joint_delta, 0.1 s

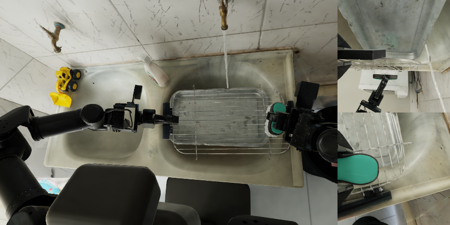R joints -33 -92 62 -123 -124 21 -35, 359 -343 73, 42 13 -90, -16 -96 -22, 47. L joints 98 122 64 -114 147 22 -6, 331 23 129, 4 -90 -42, 2 -42 91, 15. Camera 145 -196 867, 27 30 -91, 8 -95 -29

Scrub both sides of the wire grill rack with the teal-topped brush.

R501493503511494499519454 L500500500500500500500485
